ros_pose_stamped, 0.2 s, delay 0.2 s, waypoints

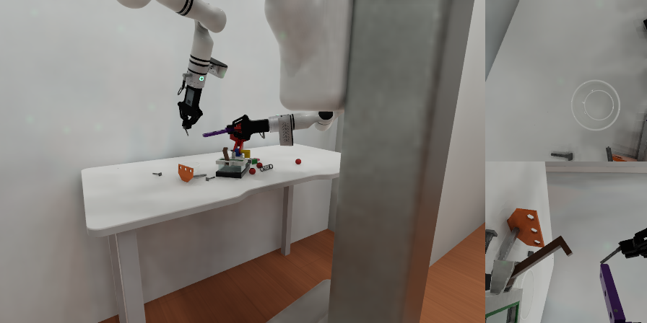R 318 75 168, 66 74 -12, 2 15 99, 16. L 355 224 191, 42 4 -91, -84 -37 -41, 11. Camera -428 576 273, 78 -58 -24, -60 -80 0
right_pose: {position: {x: 0.3183, y: 0.0747, z: 0.1681}, orientation: {x: 0.239, y: 0.710, z: 0.608, w: 0.263}}
right_gripper: {position: 0.0163}
left_pose: {position: {x: 0.3546, y: 0.2244, z: 0.1906}, orientation: {x: -0.810, y: 0.545, z: -0.168, w: 0.139}}
left_gripper: {position: 0.0110}

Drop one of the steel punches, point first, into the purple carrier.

right_pose: {position: {x: 0.3178, y: 0.0749, z: 0.1686}, orientation: {x: 0.240, y: 0.710, z: 0.608, w: 0.263}}
right_gripper: {position: 0.0023}
left_pose: {position: {x: 0.3534, y: 0.2056, z: 0.2079}, orientation: {x: -0.779, y: 0.597, z: -0.115, w: 0.155}}
left_gripper: {position: 0.0000}
